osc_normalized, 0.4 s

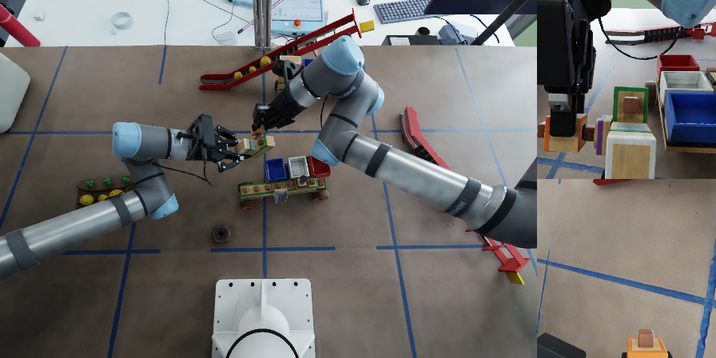R 546 5 111, -4 59 -81, 17 -79 -59, 32. L 480 50 89, 16 -82 -55, -99 -14 -7, 32. Camera 184 -5 699, 32 -2 -95, -3 -100 1

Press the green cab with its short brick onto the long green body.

[-0.015, -0.002, 0.000, 0.000, 0.000, 0.000, 1.00, 0.000, 0.000, 0.000, 0.000, 0.000, 0.000, 0.99]
